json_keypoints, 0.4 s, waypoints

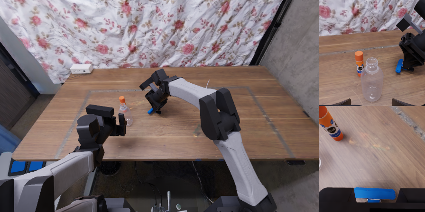R 484 62 32, 34 46 -82, 80 -60 0, 18. L 346 233 103, 94 -20 -27, -21 -98 -1, 74. Camera -66 37 637, 69 1 -73, -1 -100 -2
{"right": {"points": [442.8, 6.6, 130.2, 468.6, 73.7, 32.3, 499.4, 50.9, 32.3]}, "left": {"points": [233.1, 256.7, 135.3, 336.2, 186.9, 102.2, 355.9, 278.8, 102.8]}}

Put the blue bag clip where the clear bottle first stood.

{"right": {"points": [448.8, 16.3, 120.5, 483.0, 81.0, 24.6, 502.8, 66.1, 24.8]}, "left": {"points": [233.1, 256.8, 135.3, 336.1, 186.9, 102.1, 355.8, 278.8, 102.8]}}
